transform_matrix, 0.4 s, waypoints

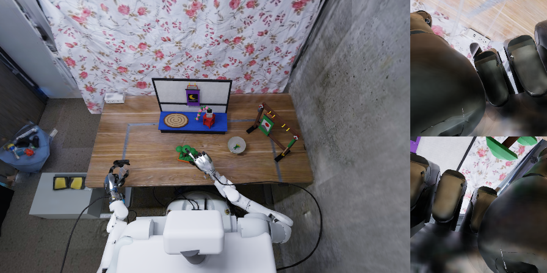R 450 45 177, 59 67 -46, -47 -18 -87, 81, tips -8 -126 242, -9 -223 241, 9 -149 145, 31 -152 139, 49 -153 126. L 393 454 97, 80 -41 -44, 44 90 -4, 57, tips -38 139 229, -39 211 227, -17 159 128, 3 162 122, 21 171 111. Camera -80 -21 1379, 48 -2 -88, -2 -100 1
right matrix: 0.661 -0.466 0.588 0.450 -0.722 -0.181 0.668 0.045 -0.205 -0.866 -0.457 0.177; gripper: 0.081; thumb: -0.008 -0.126 0.242; index: -0.009 -0.223 0.241; middle: 0.009 -0.149 0.145; ring: 0.031 -0.152 0.139; little: 0.049 -0.153 0.126
left matrix: -0.415 0.436 0.799 0.393 0.162 0.899 -0.406 0.454 -0.895 -0.039 -0.444 0.097; gripper: 0.057; thumb: -0.038 0.139 0.229; index: -0.039 0.211 0.227; middle: -0.017 0.159 0.128; ring: 0.003 0.162 0.122; little: 0.021 0.171 0.111

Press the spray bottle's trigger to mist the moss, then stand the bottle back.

right matrix: 0.445 -0.743 0.501 0.471 -0.616 0.152 0.773 -0.035 -0.651 -0.652 -0.390 0.199; gripper: 0.083
left matrix: -0.392 0.476 0.787 0.378 0.035 0.863 -0.504 0.523 -0.919 -0.170 -0.355 0.077; gripper: 0.042; index: -0.039 0.210 0.227; middle: -0.017 0.158 0.128
